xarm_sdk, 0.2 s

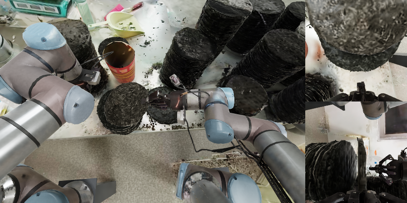R 346 -6 205, 18 92 -34, 6 34 94, 7. L 391 226 187, 0 0 -100, -98 21 0, 0. Camera 82 2 749, 43 -7 -90, -8 -100 4
right.set_servo_cartesian([345.8, -5.8, 204.8, 110.2, 0.1, 168.9])
right.set_gripper_position(67)
left.set_servo_cartesian([391.1, 225.8, 187.1, -180.0, -0.2, -102.3])
left.set_gripper_position(0)

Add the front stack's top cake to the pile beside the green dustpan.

right.set_servo_cartesian([392.5, -12.5, 236.8, 112.0, -0.1, 169.3])
right.set_gripper_position(1)
left.set_servo_cartesian([391.0, 225.9, 187.3, -180.0, -0.2, -102.3])
left.set_gripper_position(2)
